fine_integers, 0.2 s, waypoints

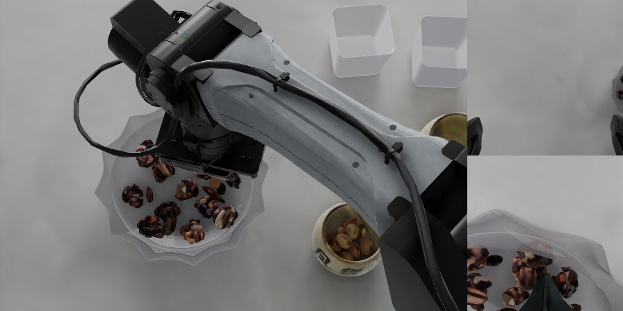R 303 32 40, -3 -2 -100, -23 -97 2, 0. L 273 328 306, 46 1 -89, 1 -100 -1, 98. Camera 63 11 772, 32 0 -95, 1 -100 0
30284,3161,4047,31007,-3698,-379,0,27294,32836,30618,-30458,-75,-7366,9815

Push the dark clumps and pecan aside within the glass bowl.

30065,2946,2952,30934,-3678,-483,0,27289,32828,30627,-30458,-68,-7373,9820
